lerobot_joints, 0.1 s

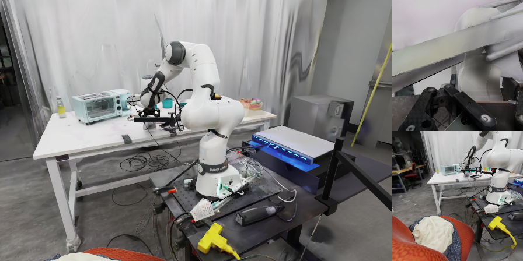R joints -100 35 14 -103 -32 155 -144, 737 40 99, 36 -8 -93, -13 -99 3, 74. Camera -695 453 592, 82 -44 -36, -48 -88 0
{"j1.pos": -100.0, "j2.pos": 35.3, "j3.pos": 14.4, "j4.pos": -102.8, "j5.pos": -32.3, "j6.pos": 155.4, "j7.pos": -144.4, "grip.pos": 84}

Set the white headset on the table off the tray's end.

{"j1.pos": -103.1, "j2.pos": 33.3, "j3.pos": 16.4, "j4.pos": -109.3, "j5.pos": -32.3, "j6.pos": 158.5, "j7.pos": -149.0, "grip.pos": 40}
